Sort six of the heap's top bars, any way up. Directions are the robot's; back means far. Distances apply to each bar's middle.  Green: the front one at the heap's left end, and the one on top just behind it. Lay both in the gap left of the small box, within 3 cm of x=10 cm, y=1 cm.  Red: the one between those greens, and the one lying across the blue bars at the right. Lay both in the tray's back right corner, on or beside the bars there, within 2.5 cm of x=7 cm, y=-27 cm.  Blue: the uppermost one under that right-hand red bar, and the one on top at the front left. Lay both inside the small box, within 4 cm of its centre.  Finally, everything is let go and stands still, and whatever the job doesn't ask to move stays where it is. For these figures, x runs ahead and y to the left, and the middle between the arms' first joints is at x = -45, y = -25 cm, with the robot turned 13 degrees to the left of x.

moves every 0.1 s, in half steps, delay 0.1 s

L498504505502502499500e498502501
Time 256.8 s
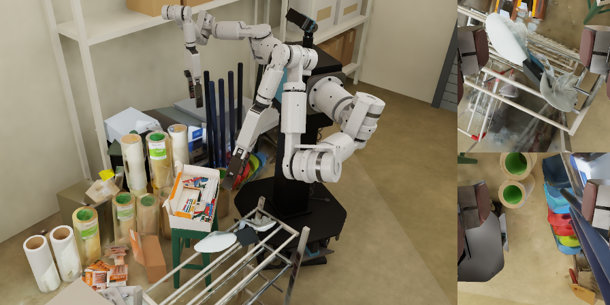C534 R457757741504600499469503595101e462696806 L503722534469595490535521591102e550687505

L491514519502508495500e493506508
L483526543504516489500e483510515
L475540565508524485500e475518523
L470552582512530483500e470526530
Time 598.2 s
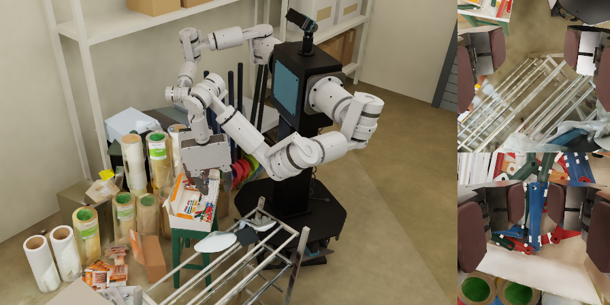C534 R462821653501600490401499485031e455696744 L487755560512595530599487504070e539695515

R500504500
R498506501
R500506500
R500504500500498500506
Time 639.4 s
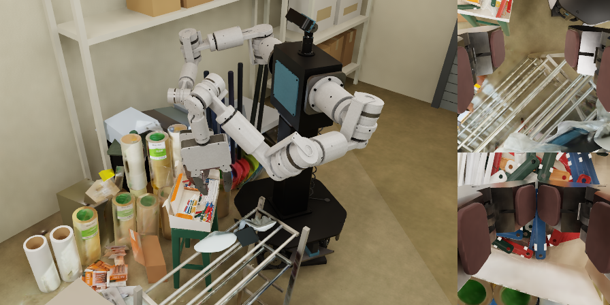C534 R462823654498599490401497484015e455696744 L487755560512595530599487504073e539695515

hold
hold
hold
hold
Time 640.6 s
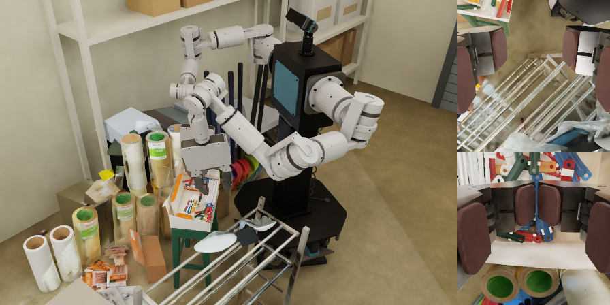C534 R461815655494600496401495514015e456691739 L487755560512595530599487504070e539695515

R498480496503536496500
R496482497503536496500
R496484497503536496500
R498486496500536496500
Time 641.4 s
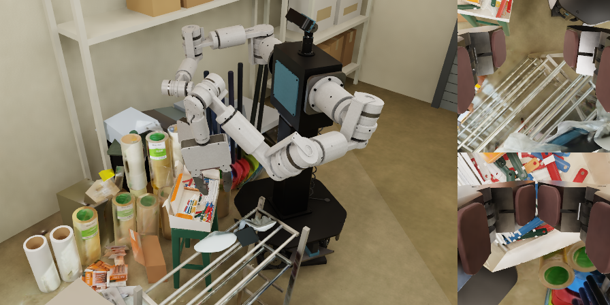C534 R459809654500600501423499564015e458689734 L487755560512595530599487504072e539695515

R496502500499536494500
R496504500499536494500
R496508497499536494500
R496512500497536495500
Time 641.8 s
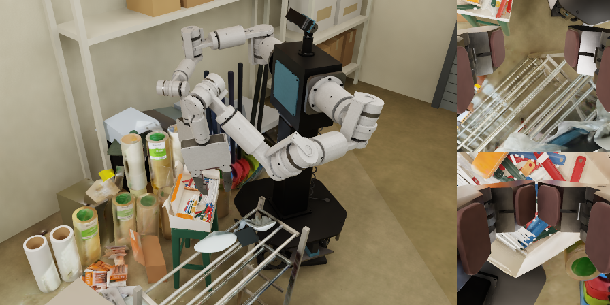C534 R459809654505600500443503582015e457691735 L487755560512595530599487504073e539695515

R496516502497536493500
R495518503497536493500
R498520501497532493500
R498520501497528495500
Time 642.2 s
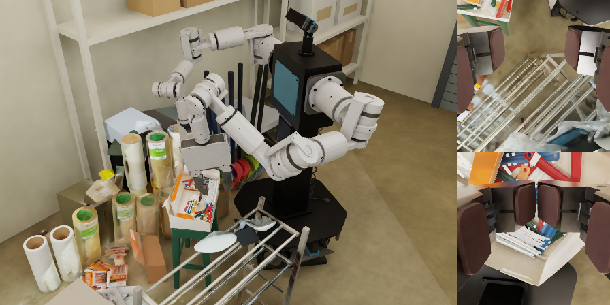C534 R458812654509600496467507594015e456694739 L487755560512595530599487504072e539695515

R498516501497522495500
R498514501498514496500
R498514501499508498500
R498514501499506498500
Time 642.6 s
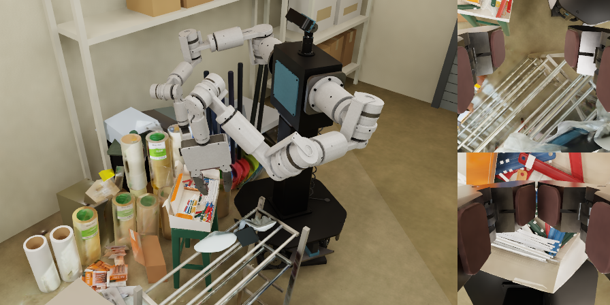C534 R457816653511599493481509598015e456697742 L487755560512595530599487504071e539695515

R498512501499506498500
R500512500
R500510500499504498500
R500508500
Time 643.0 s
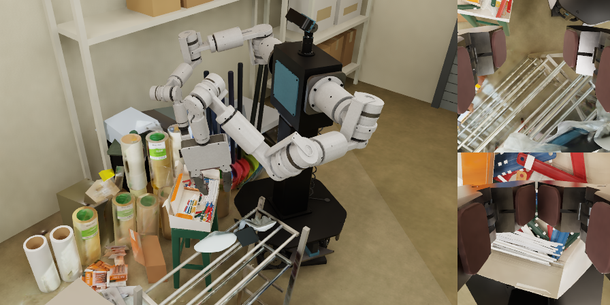C534 R457818653512599492485510598015e456698743 L487755560512595530599487504070e539695515

R498508501500504500500
R497508499500504500500
R499506498
R500506500499502498500
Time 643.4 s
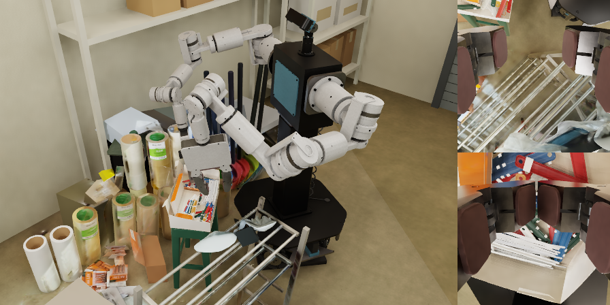C534 R457819653513599491487510599015e456699743 L487755560512595530599487504071e539695515

R500506500
R498506501500504500500
R500506500
R500504500
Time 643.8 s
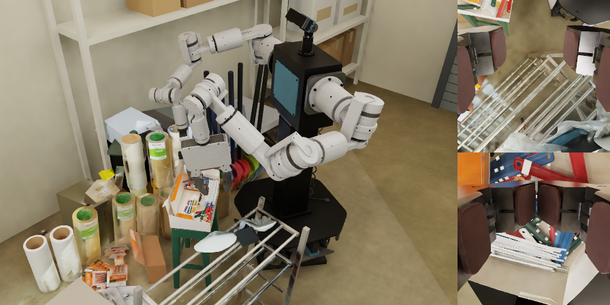C534 R457820653513599491490511599015e456700744 L487755560512595530599487504072e539695515

R500504500499502498500
R500506500
R500506500500502500500
R498504501
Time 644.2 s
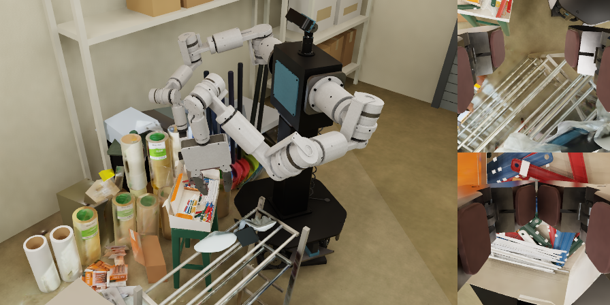C534 R457822653513599490491511599015e456701744 L487755560512595530599487504073e539695515

R498504501499502498500
R500506500
hold
hold
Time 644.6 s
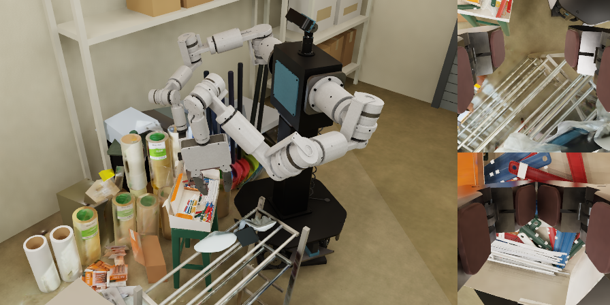C534 R456823654514599490492511599015e456702744 L487755560512595530599487504072e539695515

hold
hold
hold
hold
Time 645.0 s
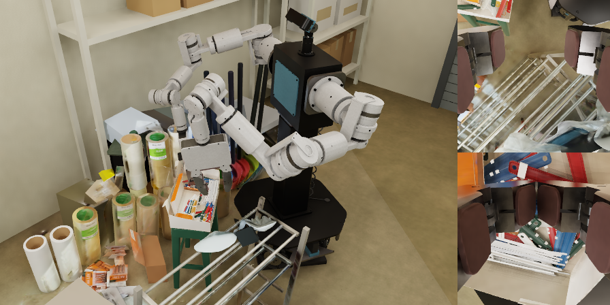C534 R456823654514599490492511599015e456702744 L487755560512595530599487504071e539695515

hold
hold
hold
hold
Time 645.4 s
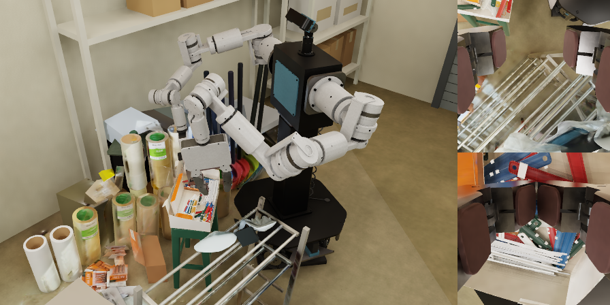C534 R456823654514599490492511599015e456702744 L487755560512595530599487504070e539695515

hold
hold
hold
hold
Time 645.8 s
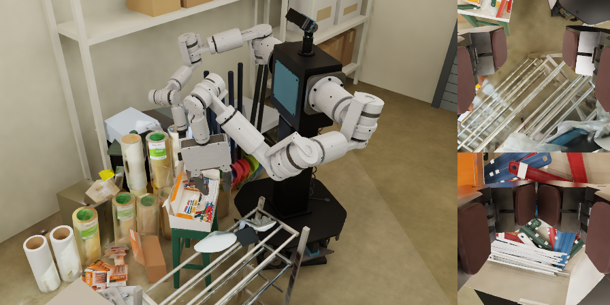C534 R456823654514599490492511599015e456702744 L487755560512595530599487504070e539695515

hold
hold
hold
hold
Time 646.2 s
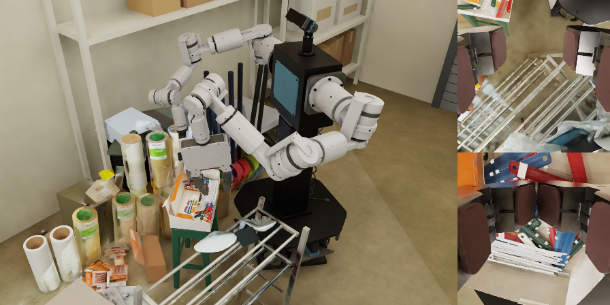C534 R456823654514599490492511599015e456702744 L487755560512595530599487504071e539695515

hold
hold
hold
hold
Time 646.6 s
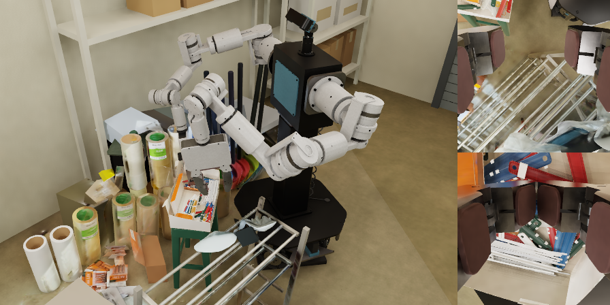C534 R456823654514599490492511599015e456702744 L487755560512595530599487504073e539695515

hold
hold
hold
hold
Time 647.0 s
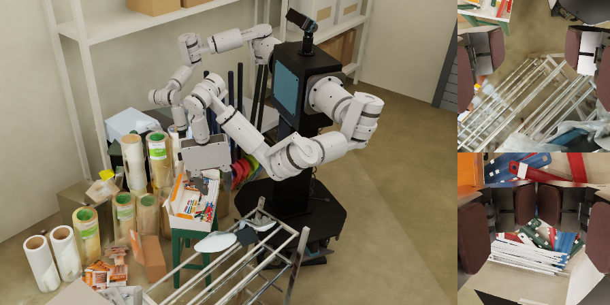C534 R456823654514599490492511599015e456702744 L487755560512595530599487504073e539695515

hold
hold
hold
hold
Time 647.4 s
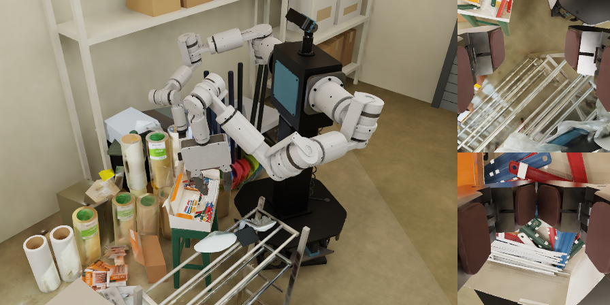C534 R456823654514599490492511599015e456702744 L487755560512595530599487504071e539695515

hold
hold
hold
hold
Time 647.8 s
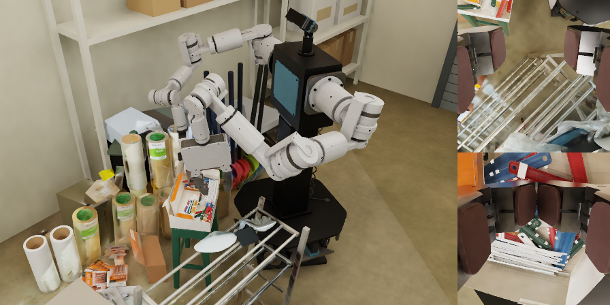C534 R456823654514599490492511599015e456702744 L487755560512595530599487504070e539695515

hold
hold
hold
hold
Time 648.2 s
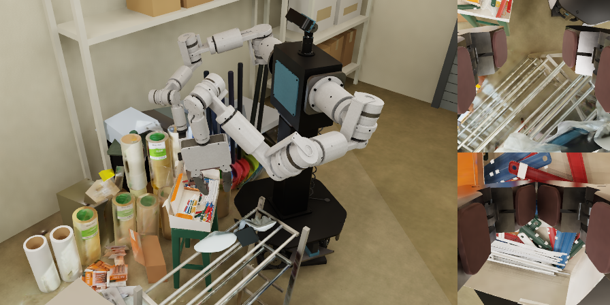C534 R456823654514599490492511599015e456702744 L487755560512595530599487504070e539695515

hold
hold
hold
hold
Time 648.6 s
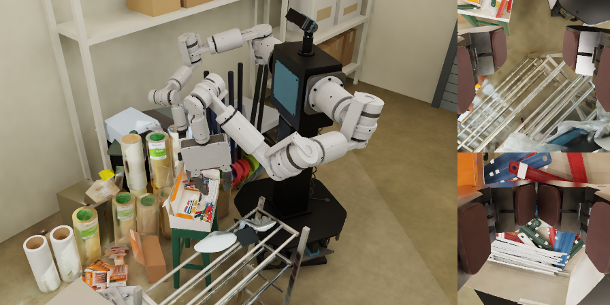C534 R456823654514599490492511599015e456702744 L487755560512595530599487504071e539695515

hold
hold
hold
hold
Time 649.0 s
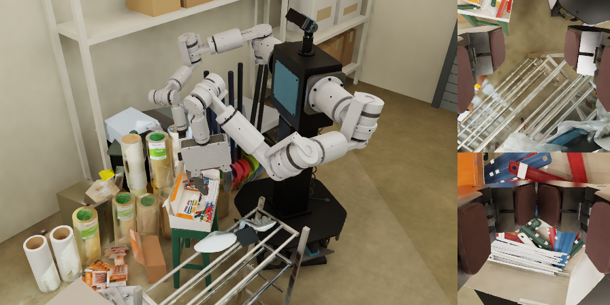C534 R456823654514599490492511599015e456702744 L487755560512595530599487504073e539695515

hold
hold
hold
hold
